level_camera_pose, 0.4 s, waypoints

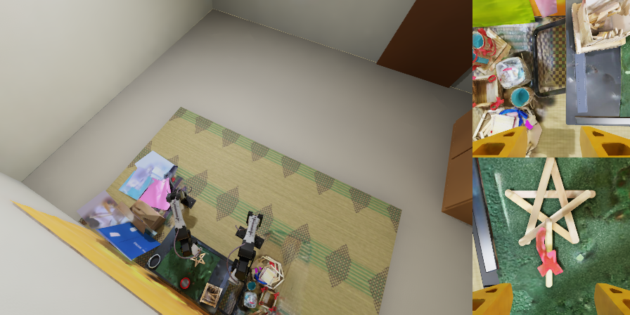R -304 1676 211, 10 96 -25, -57 -15 -81, 50. L 9 1505 51, -21 88 -43, -88 2 48, 32. Camera 1814, 0 87 49, 100 0 0
R424919303510596475443485419050 L502876263479588457412502548032

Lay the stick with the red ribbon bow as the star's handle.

R426917302514596476443488419050
